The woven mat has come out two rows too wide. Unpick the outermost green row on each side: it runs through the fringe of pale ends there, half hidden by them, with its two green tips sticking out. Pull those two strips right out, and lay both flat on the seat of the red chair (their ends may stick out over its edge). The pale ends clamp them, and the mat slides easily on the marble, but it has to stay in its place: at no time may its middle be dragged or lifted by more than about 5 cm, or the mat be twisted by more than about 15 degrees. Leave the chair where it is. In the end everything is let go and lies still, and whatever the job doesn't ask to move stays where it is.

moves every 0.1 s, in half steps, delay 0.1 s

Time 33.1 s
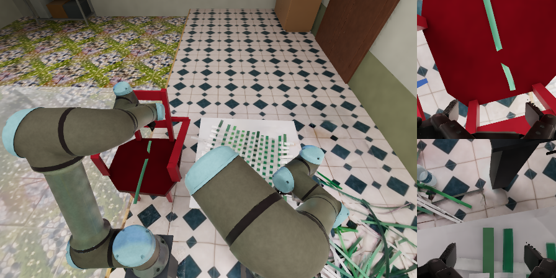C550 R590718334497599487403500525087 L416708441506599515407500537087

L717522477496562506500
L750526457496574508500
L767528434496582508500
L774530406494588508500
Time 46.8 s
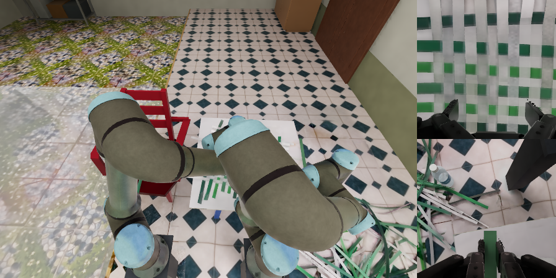C550 R613715327497599487403500525016 L530718382499600500525500597087

L503496501
L503496501
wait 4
L494494508499498498500
L474476528501488496500
L441448557504474492500
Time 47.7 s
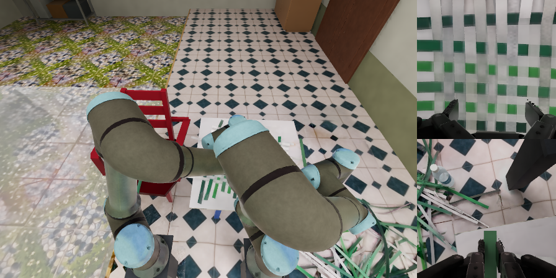C550 R614714328497599487403500525016 L529716384501600500523500597087

L405418584505458490500
L368394601505444485500
L333372610507434483500
L297356603510426480500
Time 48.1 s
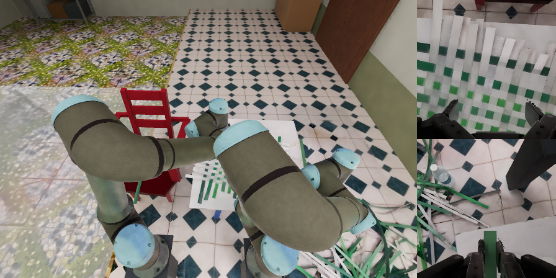C550 R614714328497599487403500525016 L508699400508600505491496600087

L266342588512420479500
L240334564514414478500
L328390531508444487500
L323390509511444488500
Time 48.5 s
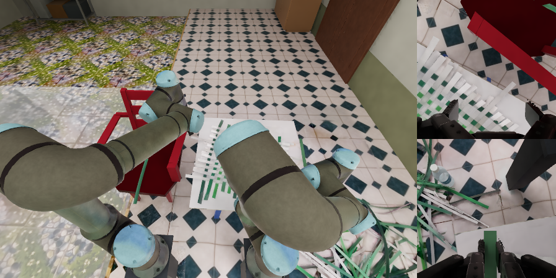C550 R614714328497599487403500525016 L466671413515597518445493583087

L302380487512438485500
L320390487512444487500
L330396462512446487500
L324392441513442489500
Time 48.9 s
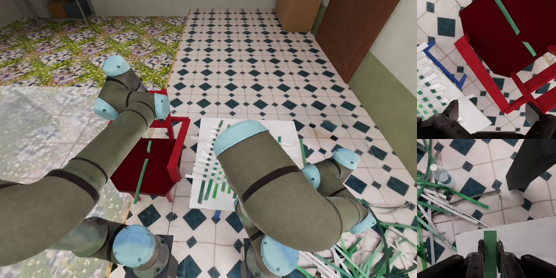C550 R614714328497599487403500525016 L439654411515595528423493563087

L270356405517422483500
L305372392516430486500
L343392390517440488500
L380412400514452493500
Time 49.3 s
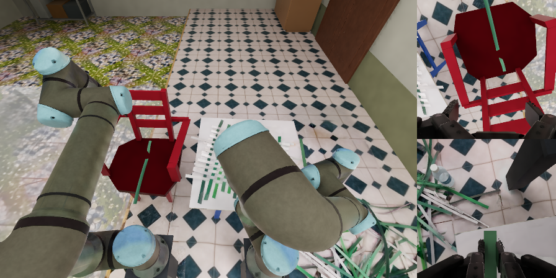C550 R614714328497599487403500525016 L402630393507590544403497522087

L415436420511464494500
L450460448505478496500
L479484476503490497500
L495496493
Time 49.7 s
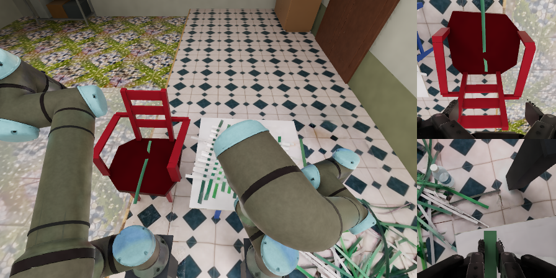C550 R614714328497599487403500525016 L391621382502587549400499505087

hold
hold
hold
R512470509506500500490
R537400527520500497490
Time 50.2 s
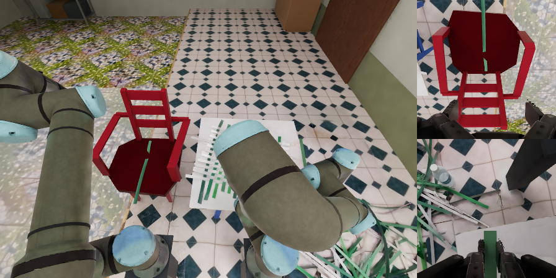C550 R614714328496599487403500525016 L391622382502587549400499505087

R552328539532500493490
R541332532528500490490
R515406514515500495490
R503476503
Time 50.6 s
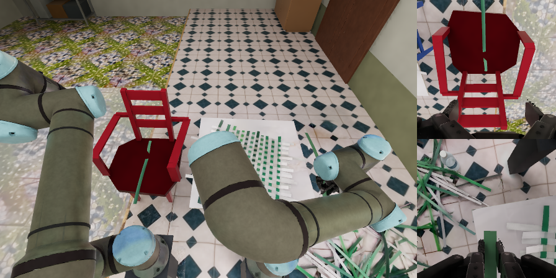C550 R621688333501600503403500525016 L391622382502587549400499505087

R500502500
hold
hold
hold
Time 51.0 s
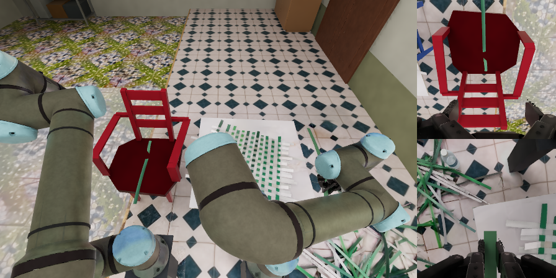C550 R621688333501600503403500525016 L391622382502587549400499505087

R499500503
R492500513
R480498528500496500490
R467498545500492500490
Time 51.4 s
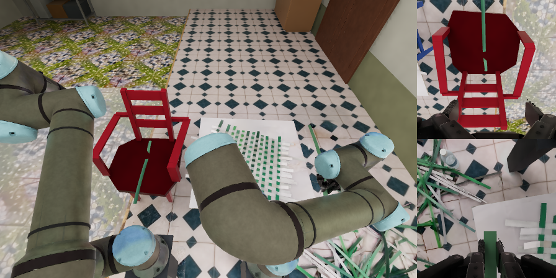C550 R619688335500600503403500524016 L391622382502587549400499505087

R457496558500488500490
R442496571500486500490
R429494580500484500490
R412494586498482501490
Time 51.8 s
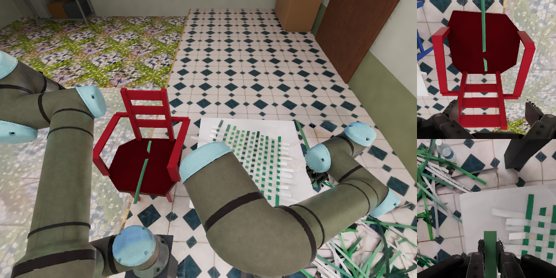C550 R611687345500600503402499517016 L391622382502587549400499505087

R398496589498480501490
R379496589498478501490
R362496584498478501490
R347494577498476501490
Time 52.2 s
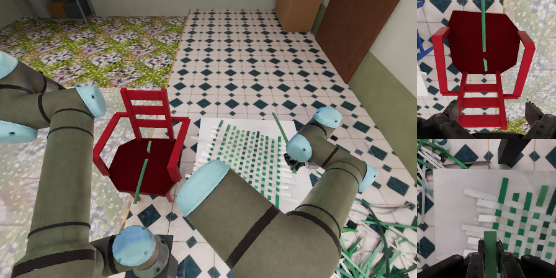C550 R589686363499600502400499503016 L391622382502587549400499505087

R333496567498476501490
R318498555500474500490
R308498540499474498490
R302498523499474498490
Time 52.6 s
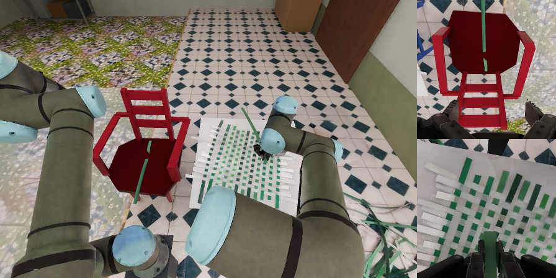C550 R557686374498600501401499487016 L391622382502587549400499505087

R298496503497474499490
R297498484498474501490
R300498467500474500490
R306500449500476500490
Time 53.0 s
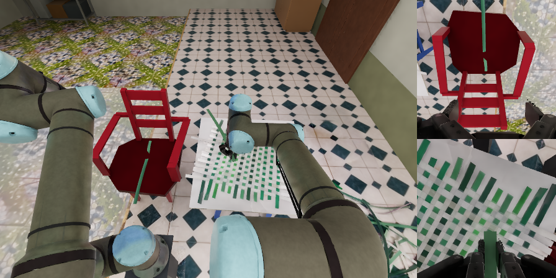C550 R525685373499600500404499473016 L391622382502587549400499505087

R316500435499476498490
R329502422499478498490
R344502413499480498490
R362502409500482500490
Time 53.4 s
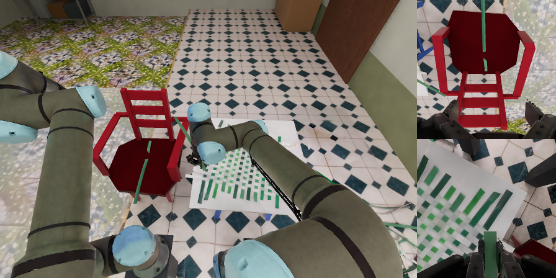C550 R489686359499600500409499458016 L391622382502587549400499505087

R380500411500482500490
R400502414500484500490
R416500424500486500490
R434502434499490498490
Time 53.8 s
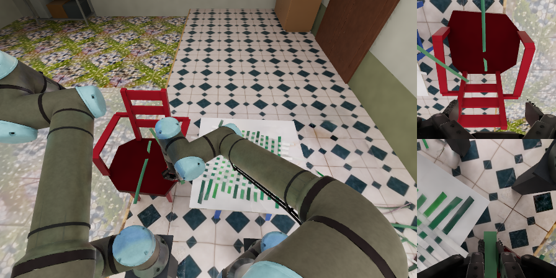C550 R469686343500600500414499449016 L391622382502587549400499505087

R452500449501492497490
R474500469
R489500487
hold
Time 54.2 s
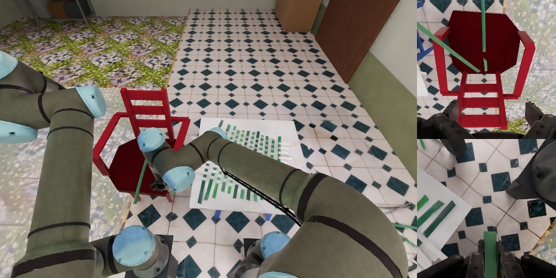C550 R463686337501600500416500446016 L391622382502587549400499505087

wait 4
R495504504
R479514518500506500490
R456532537500514500490
R430554554500520500490
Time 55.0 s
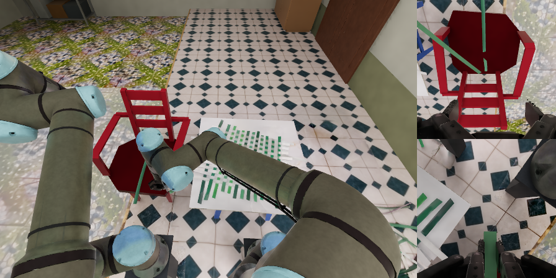C550 R459688340501600500414501449016 L391622382502587549400499505087

R412580565500526500490
R398604572500530500490
R390630574498534501490
R385652570498536501490
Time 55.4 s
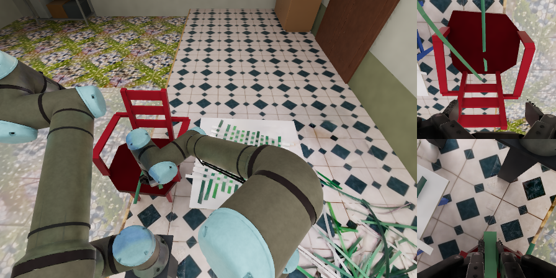C550 R442705352500600500406500465016 L391622382502587549400499505087

R388672561498536501490
R394684548500536500490
R406692535500534500490
R421688522500534500490
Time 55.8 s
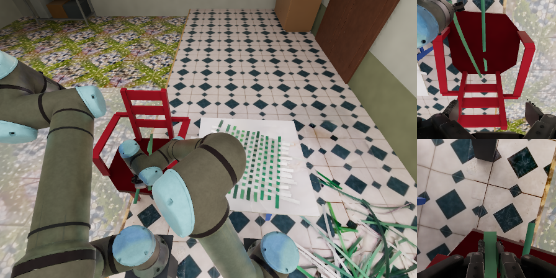C550 R423737362500600500401500487016 L391622382502587549400499505087

R438678511500530500490
R455654503500526500490
R470620498499518498490
R484574497499512498490
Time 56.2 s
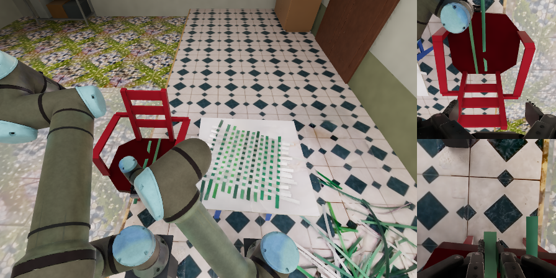C550 R413765363500600500400500504016 L391622382502587549400499505087

R493534498
R499510498
hold
hold
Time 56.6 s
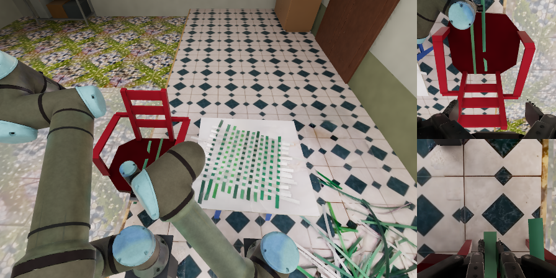C550 R412769363500600500400500506016 L391622382502587549400499505087

hold
hold
R502500499500500500529
R500500500500500500529
R500498500500500500529
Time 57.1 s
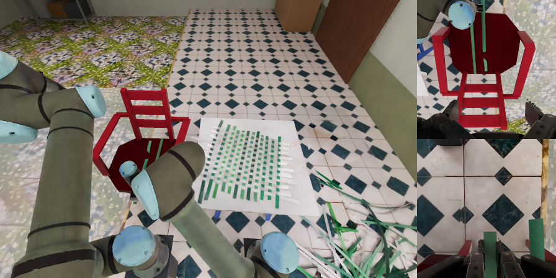C550 R412770363500600500400500506026 L391622382502587549400499505087

R500498500500500500519
R500498500500500500507
hold
hold
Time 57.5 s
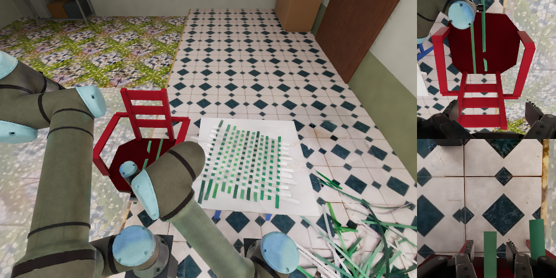C550 R412770363501600500400501506045 L391622382502587549400499505087

R496458499
R493368492
R496288478
R503300473
R504390482
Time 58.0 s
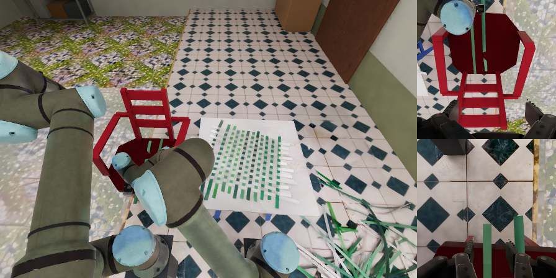C550 R412741360500600500400500506045 L391622382502587549400499505087

R502470495
hold
hold
hold
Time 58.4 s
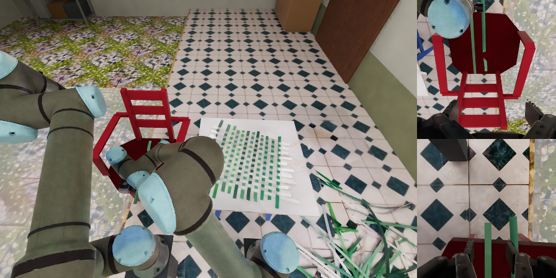C550 R412737359500600500400500506045 L391622382502587549400499505087

hold
hold
hold
hold
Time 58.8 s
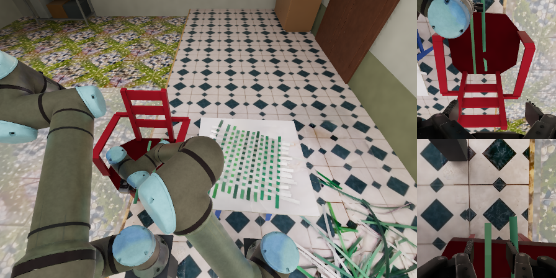C550 R412737359500600500400500506045 L391622382502587549400499505087

hold
hold
hold
hold
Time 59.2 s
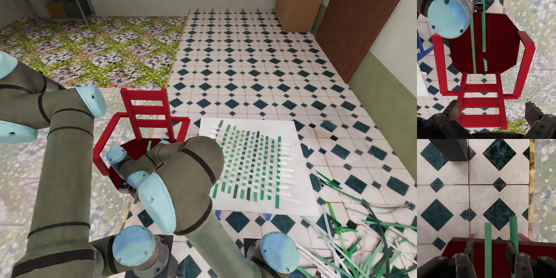C550 R412737359500600500400500506045 L391622382502587549400499505087

hold
hold
